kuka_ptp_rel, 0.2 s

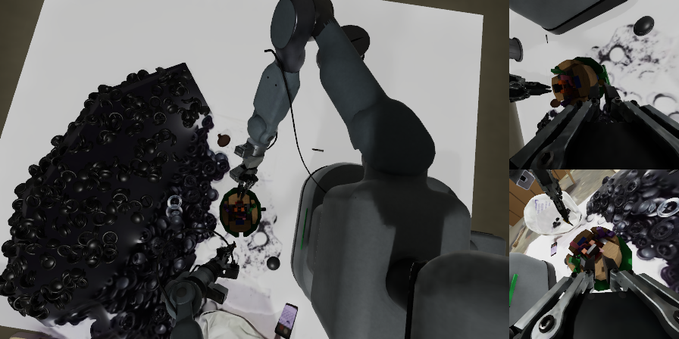R joints 14 36 -113 100 81 19 -18, 302 -86 214, 15 81 -57, 80 -44 -40, 15. L joints -24 -45 98 -98 29 -42 24, 296 101 230, -33 -38 -86, 9 90 -43, 9. Camera 246 -89 1187, 2 -12 -99, -99 -16 0

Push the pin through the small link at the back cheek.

R: GRIP(14.9)
L: PTP_REL {A1 -4.14, A2 -5.42, A3 4.14, A4 3.95, A5 -14.91, A6 -0.14, A7 4.61}
L: GRIP(0.0)
